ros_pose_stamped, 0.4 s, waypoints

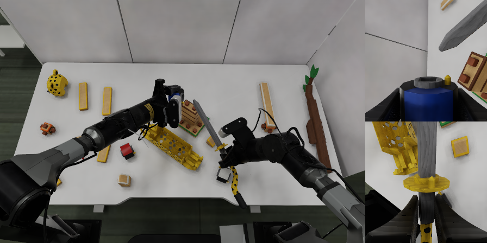R 228 -142 164, 18 38 -91, 56 -80 -22, 16. L 393 15 220, 66 -58 -48, -60 -3 -80, 52. Camera 4 -2 856, 43 -1 -90, 2 -100 2
right_pose: {position: {x: 0.2280, y: -0.1418, z: 0.1644}, orientation: {x: -0.937, y: -0.274, z: -0.145, w: 0.162}}
right_gripper: {position: 0.0155}
left_pose: {position: {x: 0.3933, y: 0.0153, z: 0.2198}, orientation: {x: -0.516, y: 0.687, z: -0.501, w: 0.106}}
left_gripper: {position: 0.0517}

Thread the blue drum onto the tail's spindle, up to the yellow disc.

right_pose: {position: {x: 0.2279, y: -0.1367, z: 0.1658}, orientation: {x: -0.933, y: -0.268, z: -0.160, w: 0.180}}
right_gripper: {position: 0.0000}
left_pose: {position: {x: 0.4250, y: -0.0056, z: 0.2420}, orientation: {x: -0.358, y: 0.736, z: -0.556, w: 0.148}}
left_gripper: {position: 0.0112}
